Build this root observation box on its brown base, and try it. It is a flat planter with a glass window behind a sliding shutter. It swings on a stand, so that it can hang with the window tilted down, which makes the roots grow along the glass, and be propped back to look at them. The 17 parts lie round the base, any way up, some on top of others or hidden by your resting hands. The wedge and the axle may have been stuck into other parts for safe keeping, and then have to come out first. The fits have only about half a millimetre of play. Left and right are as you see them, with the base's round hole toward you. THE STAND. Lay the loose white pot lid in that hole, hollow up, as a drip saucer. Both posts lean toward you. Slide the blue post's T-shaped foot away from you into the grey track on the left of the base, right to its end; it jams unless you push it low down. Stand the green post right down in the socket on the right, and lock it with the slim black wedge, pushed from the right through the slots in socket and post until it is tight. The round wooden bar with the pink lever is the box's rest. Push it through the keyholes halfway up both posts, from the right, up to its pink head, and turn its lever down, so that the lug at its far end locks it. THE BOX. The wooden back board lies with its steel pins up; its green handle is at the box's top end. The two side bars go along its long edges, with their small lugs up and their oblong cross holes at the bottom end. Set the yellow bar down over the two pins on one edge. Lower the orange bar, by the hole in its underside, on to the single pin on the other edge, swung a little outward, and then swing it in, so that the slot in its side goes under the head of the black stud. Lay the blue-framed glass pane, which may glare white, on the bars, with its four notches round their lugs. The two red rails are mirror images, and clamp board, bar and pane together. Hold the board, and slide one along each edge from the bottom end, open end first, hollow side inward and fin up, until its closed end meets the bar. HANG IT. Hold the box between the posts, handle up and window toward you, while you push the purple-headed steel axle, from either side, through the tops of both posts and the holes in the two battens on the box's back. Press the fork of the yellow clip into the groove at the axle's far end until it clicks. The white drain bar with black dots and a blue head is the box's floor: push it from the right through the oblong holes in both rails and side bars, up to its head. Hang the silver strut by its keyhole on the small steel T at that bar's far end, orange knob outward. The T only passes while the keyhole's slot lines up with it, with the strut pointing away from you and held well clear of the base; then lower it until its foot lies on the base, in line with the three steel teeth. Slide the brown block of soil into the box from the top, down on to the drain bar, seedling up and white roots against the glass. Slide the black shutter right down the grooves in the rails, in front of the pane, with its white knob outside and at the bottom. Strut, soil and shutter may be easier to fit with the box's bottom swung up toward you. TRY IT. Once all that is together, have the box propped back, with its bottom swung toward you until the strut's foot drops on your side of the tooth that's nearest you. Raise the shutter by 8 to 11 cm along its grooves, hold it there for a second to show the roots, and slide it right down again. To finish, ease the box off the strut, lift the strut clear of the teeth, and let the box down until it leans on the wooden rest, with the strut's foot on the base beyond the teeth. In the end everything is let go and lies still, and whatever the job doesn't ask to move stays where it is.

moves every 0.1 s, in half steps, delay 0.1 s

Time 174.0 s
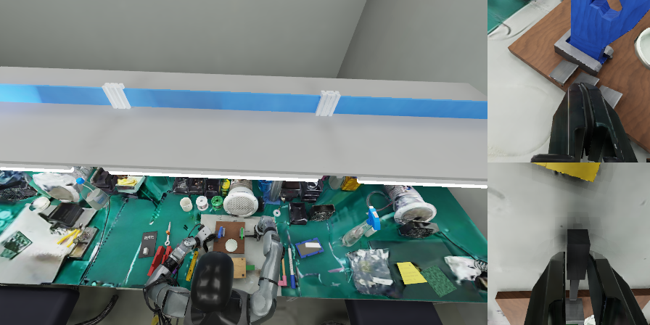C550 R523766343482598497499497400014e532695305 L468764342568556547557500418000e418726280

R500482520508502499490 L500506496
R500482520506502499490 L500506496
R502482522508502499490 L500506496
R500482522508502499490 L500506496
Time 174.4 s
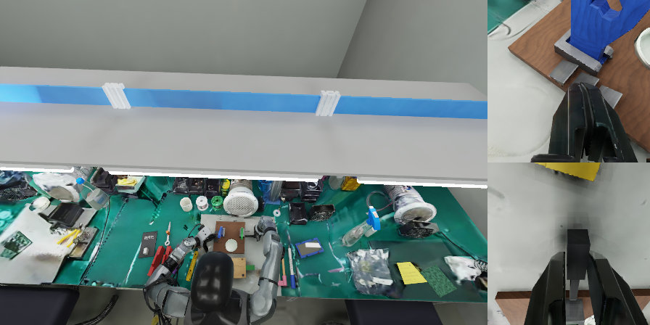C550 R523766343482598498498498400014e532695305 L468764342568556547557500418000e418726280

R497484516506500501490 L500506496
R500482518506502499490 L500506496
R500482518506502499490 L500506496
R500484518506502499490 L500506496
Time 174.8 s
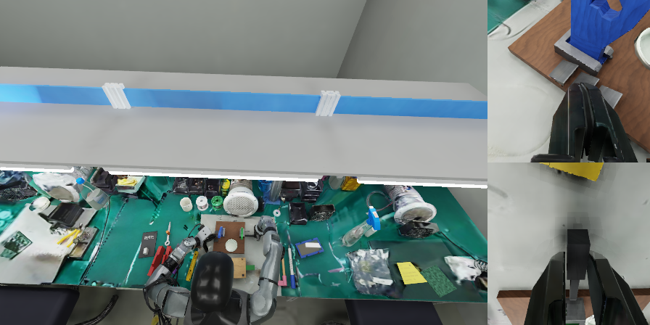C550 R523766343482598498499498400014e532695305 L468764342568556547557500418000e418726280

R500482518508500501490 L500506496
R500482518508500501490 L500506496
R497484516506500499490 L500506496
R500482520506502499490 L500506496
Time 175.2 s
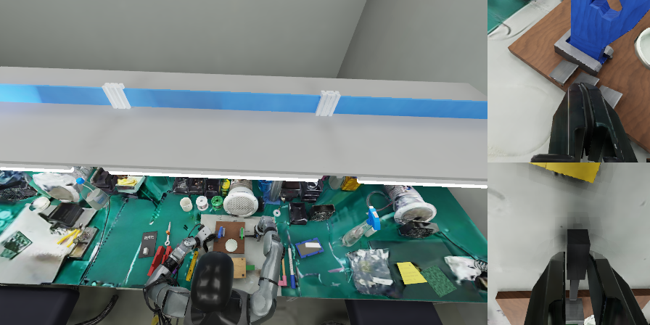C550 R523766342482598498499497400014e532695305 L468764342568556547557500418000e418726280

R500482522508502499490 L500506496
R500482520508502499490 L500506496
R500484518506502499490 L500506496
R500484518 L500506496
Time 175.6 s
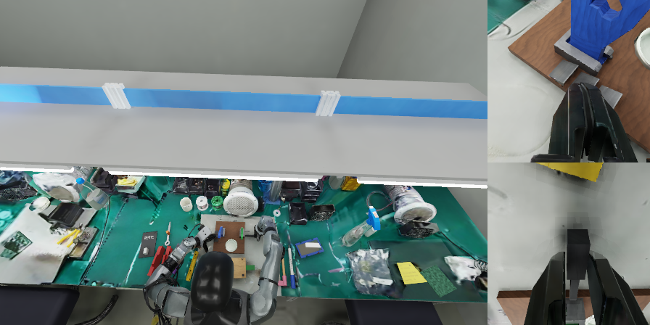C550 R523766343482598498499497400014e532695305 L468764342568556547557500418000e418726280

R500482520508502499490 L500506496
R500484518506502499490 L500506496
R499484516 L500506496
R500472528510502499490 L500506496
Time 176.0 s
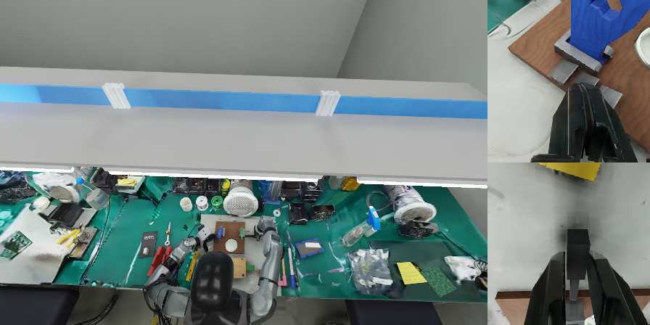C550 R523766343482598498499498400014e532695305 L468764342568556547557500418000e418726280

R499466532510502501490 L500506496
R499468532510502501490 L500506496
R498472528510502501490 L500506496
R494478521506500501490 L500506496
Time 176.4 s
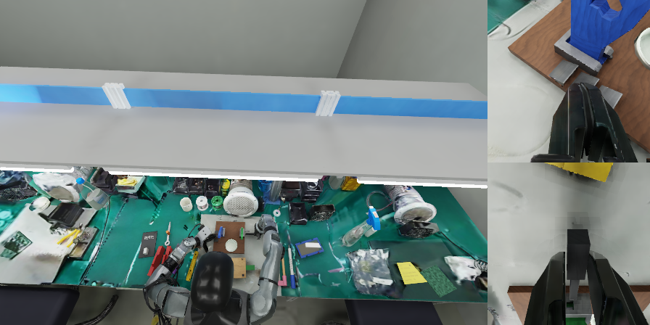C550 R523764345483598500498499400014e532694306 L468764342568556547557500418000e418726280

R496482518506500501490 L500506496
R498480522508502501490 L500506496
R498482518506502501490 L500506496
R497484516506502499490 L500506496
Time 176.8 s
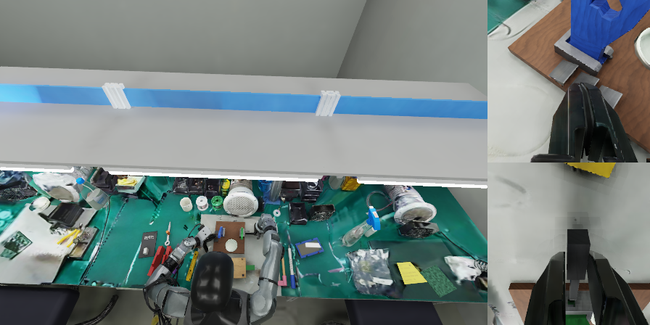C550 R523764345482598500499499400014e531695306 L468764342568556547557500418000e418726280

R498482518506502499490 L500506496
R497484516506502499490 L500506496
R498482518508502501490 L500506496
R498482518508502501490 L500506496
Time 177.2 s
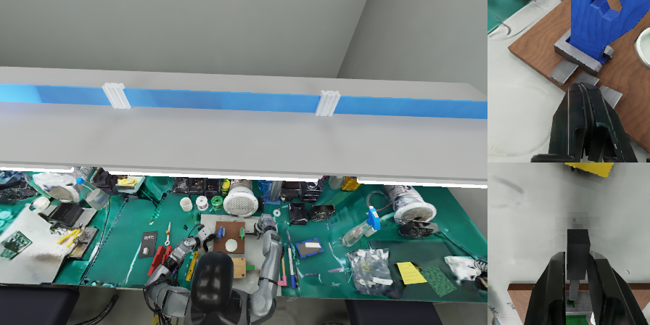C550 R523764345482598499499499400014e531695306 L468764342568556547557500418000e418726280

R500480518506502501490 L500506496
R500478522508500499490 L500506496
R498478522508502499490 L500506496
R498482518508500499490 L500506496
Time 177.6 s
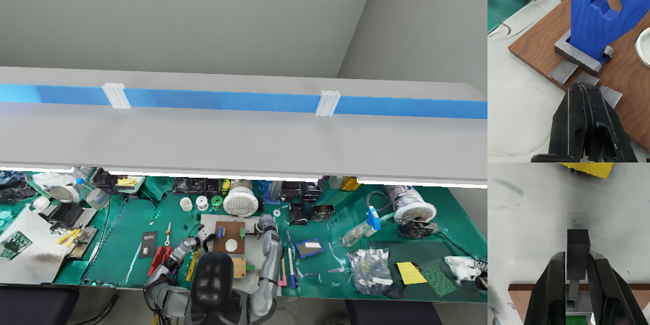C550 R523764345482598499498499400014e532695306 L468764342568556547557500418000e418726280

R498482518506500499490 L500506496
R498480520508500499490 L500506496
R500480522508502499490 L500506496
R500482518506502499490 L500506496
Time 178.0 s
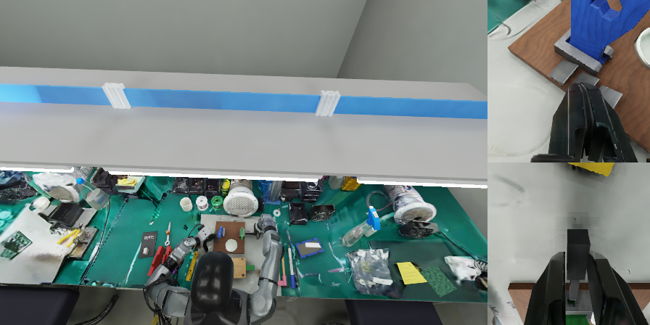C550 R523764345482598500499499400014e531695306 L468764342568556547557500418000e418726280

R502480520508502499490 L500506496
R500482520508502499490 L500506496
R499484516506502501490 L500506496
R500482520506502499490 L500506496
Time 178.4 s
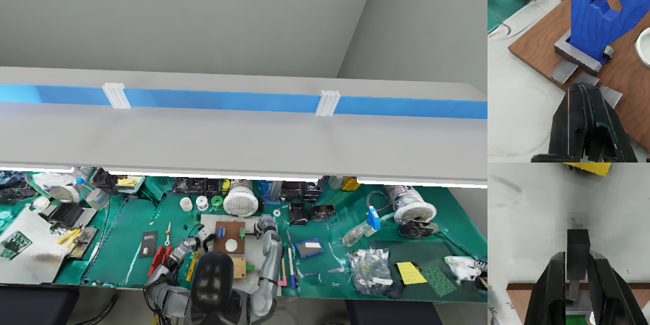C550 R523764345482598499499499400014e531694306 L468764342568556547557500418000e418726280

R500482520506500499490 L500506496
R500482518506502501490 L500506496
R497482516508502501490 L500506496
R497484516506502501490 L500506496
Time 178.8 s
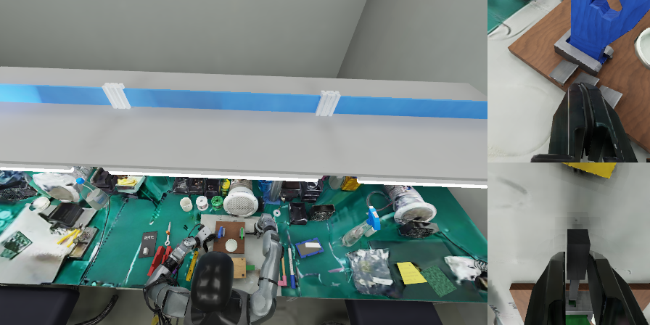C550 R523764345483598499499499400014e531695306 L468764342568556547557500418000e418726280

R500482518506502499490 L500506496
R500480522508502499490 L500506496
R497482516506502501490 L500506496
R497482516506502501490 L500506496
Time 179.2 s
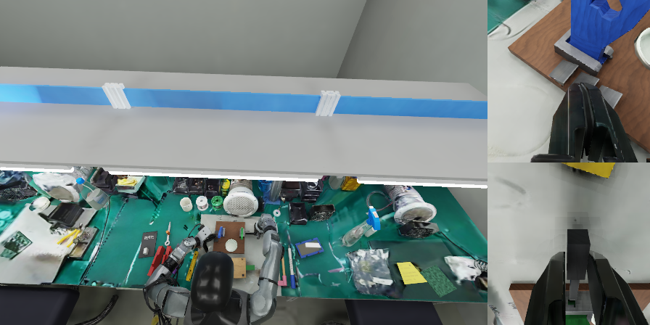C550 R523764345482598499499499400014e531695306 L468764342568556547557500418000e418726280

R500482518508502499490 L500506496
R500480520508502499490 L500506496
R500480520508502499490 L500506496
R502480522508502499490 L500506496
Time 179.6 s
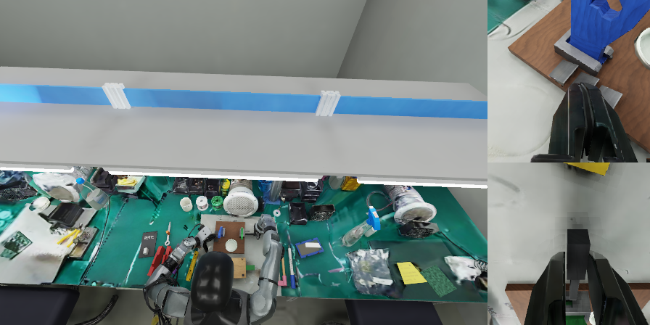C550 R523764344482598499499498400014e531695306 L468764342568556547557500418000e418726280

R500480522508502499490 L500506496
R500480522508502499490 L500506496
R498480520506502499490 L500506496
R498480520506502499490 L500506496
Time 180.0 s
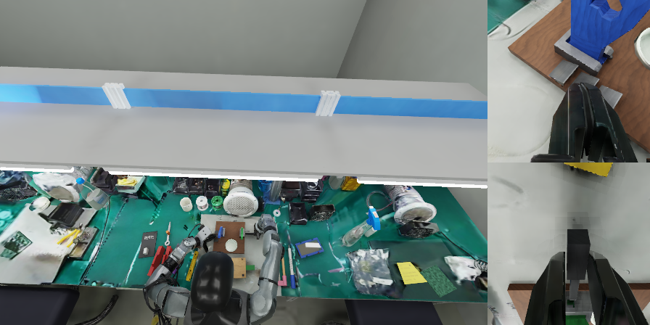C550 R523764345482598499498499400014e531695306 L468764342568556547557500418000e418726280

R500482518508502501490 L500506496
R500484518508502501490 L500506496
R497484516506500501490 L500506496
R498480520508500499490 L500506496
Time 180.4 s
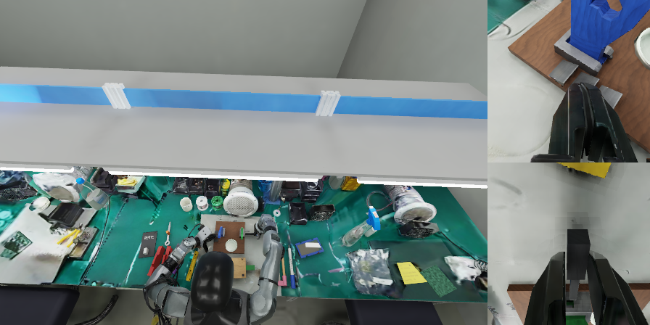C550 R523764345482598499498499400014e532694306 L468764342568556547557500418000e418726280

R498482518506500499490 L500506496
R497484516 L500506496
R500482520508502499490 L500506496
R500482518508502501490 L500506496
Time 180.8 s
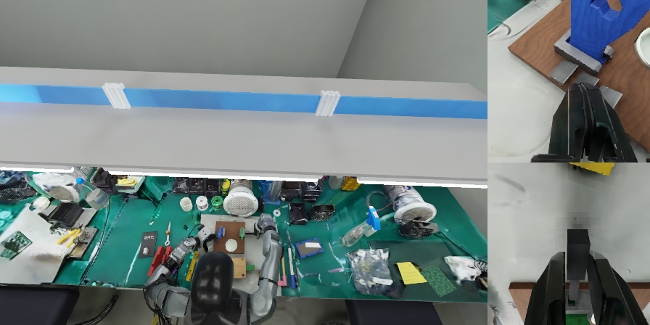C550 R523764345482598499499499400014e531695306 L468764342568556547557500418000e418726280

R499484514506502501490 L500506496
R500480520506502499490 L500506496
R500480520506502499490 L500506496
R500480520508502499490 L500506496
